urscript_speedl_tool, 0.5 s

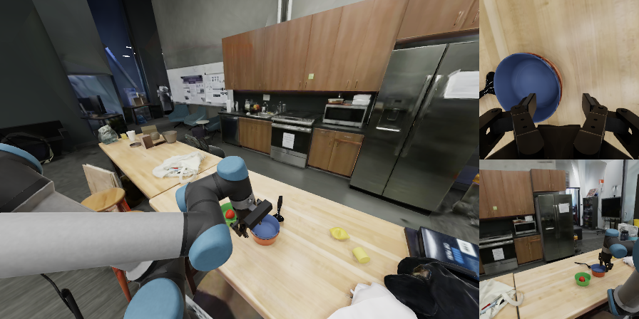R 24 479 405, 19 97 16, -75 24 -62, 58. Camera 576, -2 44 90, 100 5 0

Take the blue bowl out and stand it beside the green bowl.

speedl(in_tool([0.000, 0.000, 0.053, 0.00, 0.00, 0.00]), a=5)
rq_move(182)
